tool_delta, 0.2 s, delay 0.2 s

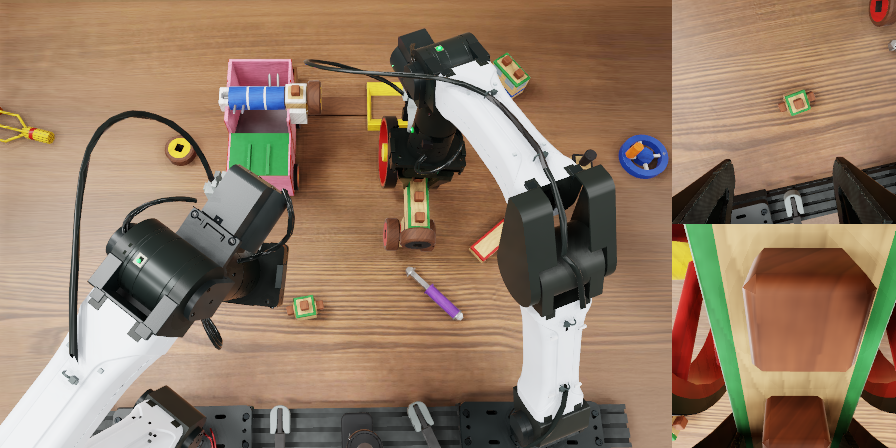R 116 799 334, -7 98 -20, 100 7 -1, 31. L -97 659 164, 14 96 26, 98 -11 -14, 50. Camera 905, -1 95 32, 100 1 0

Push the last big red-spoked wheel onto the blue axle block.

R497512515489499501469 L500500500500500500501
